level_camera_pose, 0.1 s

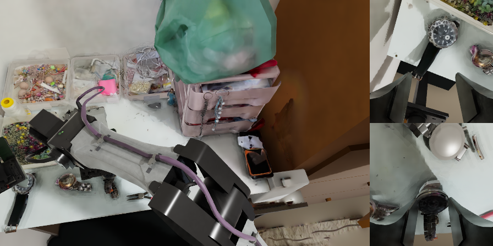R -141 647 211, 4 94 33, 97 -12 22, 44. L -334 581 134, -16 97 19, 81 2 58, 66. Camera 673, 7 88 47, 100 -8 0
R465662303504594533597488522044 L417645284484597519581502558066

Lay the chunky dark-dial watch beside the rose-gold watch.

R464662302506594534596486523000
